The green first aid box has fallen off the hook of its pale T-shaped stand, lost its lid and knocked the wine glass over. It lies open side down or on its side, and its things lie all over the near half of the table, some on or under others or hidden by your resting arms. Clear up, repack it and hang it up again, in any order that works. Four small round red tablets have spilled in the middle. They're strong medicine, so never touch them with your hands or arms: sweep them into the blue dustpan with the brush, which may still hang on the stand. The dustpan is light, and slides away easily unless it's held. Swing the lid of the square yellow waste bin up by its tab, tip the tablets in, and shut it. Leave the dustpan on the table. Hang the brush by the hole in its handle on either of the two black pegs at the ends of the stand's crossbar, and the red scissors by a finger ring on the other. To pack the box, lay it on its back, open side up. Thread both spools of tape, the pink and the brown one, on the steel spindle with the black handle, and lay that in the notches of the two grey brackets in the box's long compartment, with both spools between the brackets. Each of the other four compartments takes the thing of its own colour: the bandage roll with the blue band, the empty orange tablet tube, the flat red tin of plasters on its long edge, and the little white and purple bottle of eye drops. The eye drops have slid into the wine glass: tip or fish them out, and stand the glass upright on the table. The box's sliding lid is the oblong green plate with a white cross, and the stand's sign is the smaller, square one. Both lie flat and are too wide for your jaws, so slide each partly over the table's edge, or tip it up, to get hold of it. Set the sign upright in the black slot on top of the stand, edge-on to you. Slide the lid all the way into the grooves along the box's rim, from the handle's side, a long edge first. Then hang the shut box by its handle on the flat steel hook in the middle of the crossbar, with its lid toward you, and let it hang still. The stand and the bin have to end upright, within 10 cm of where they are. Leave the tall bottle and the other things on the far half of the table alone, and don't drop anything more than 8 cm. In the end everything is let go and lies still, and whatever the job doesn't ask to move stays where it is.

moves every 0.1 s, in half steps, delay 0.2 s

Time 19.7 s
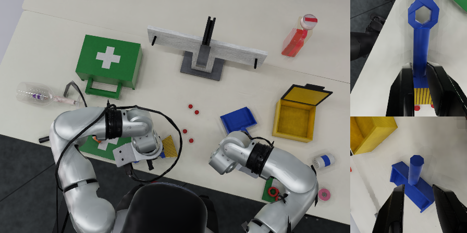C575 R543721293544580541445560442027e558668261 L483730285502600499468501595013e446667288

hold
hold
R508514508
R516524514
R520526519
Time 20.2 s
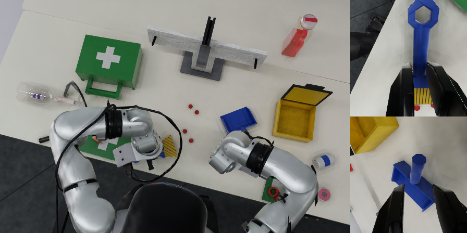C575 R543721293544580541445560442027e558669261 L483730285502600499468501595013e446667288

R516520520e497504503
R511516518e495496505
R510516512
R508516508
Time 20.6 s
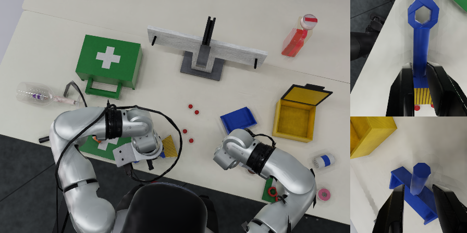C575 R546725296544580541445560443027e558671260 L483730285502600499468501595013e446667288

R508514508
R508514506
R508514508
R505510505
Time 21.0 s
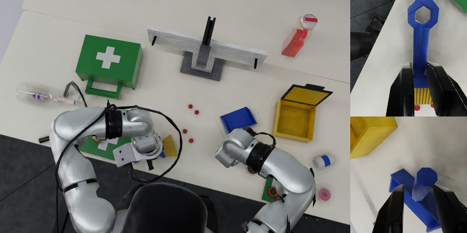C575 R548728298544580541445560442027e557671261 L483729285502600499468501595013e446667288

R503506503501500498472
R500504500501500498472
R500502500499500498485
R499502498499500498487e497490503
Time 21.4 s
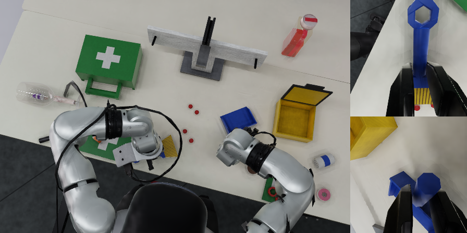C575 R548729299544579542445561443014e557672261 L483729285502600499468501595013e446667288

R499502498498500501487
R499502496498500501487
hold
hold
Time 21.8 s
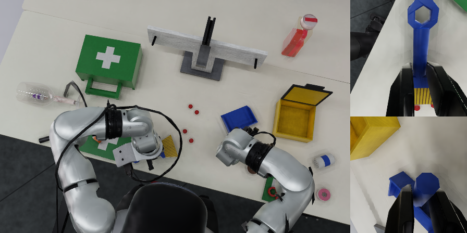C575 R549729299545579543445562443014e557671261 L483729285502600499468501595013e446667288

hold
R499482498501504502490 L505496503497490497490
R499464496502510506490 L509494504494480493490
R499466498502514508490 L514490504489470491490
